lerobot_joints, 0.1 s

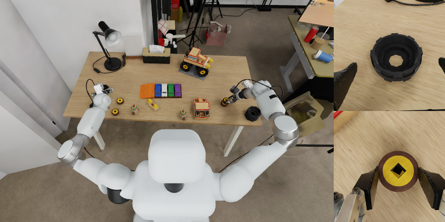R joints 38 38 -93 53 66 -21 -54, 660 -386 57, 34 37 -86, 74 -68 0, 51. L joints 10 -36 23 -72 -88 26 -37, 733 516 64, 74 30 -60, 37 -93 0, 97. Camera -171 20 1177, 55 2 -84, 2 -100 -1
{"right_j1.pos": 38.1, "right_j2.pos": 37.7, "right_j3.pos": -93.1, "right_j4.pos": 52.6, "right_j5.pos": 65.8, "right_j6.pos": -21.3, "right_j7.pos": -54.0, "right_grip.pos": 51, "left_j1.pos": 9.8, "left_j2.pos": -36.3, "left_j3.pos": 22.5, "left_j4.pos": -72.2, "left_j5.pos": -88.2, "left_j6.pos": 26.5, "left_j7.pos": -36.5, "left_grip.pos": 97}

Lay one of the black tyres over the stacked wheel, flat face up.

{"right_j1.pos": 36.2, "right_j2.pos": 39.0, "right_j3.pos": -92.8, "right_j4.pos": 50.7, "right_j5.pos": 66.4, "right_j6.pos": -20.1, "right_j7.pos": -53.6, "right_grip.pos": 38, "left_j1.pos": 9.8, "left_j2.pos": -36.3, "left_j3.pos": 22.5, "left_j4.pos": -72.2, "left_j5.pos": -88.2, "left_j6.pos": 26.5, "left_j7.pos": -36.5, "left_grip.pos": 97}
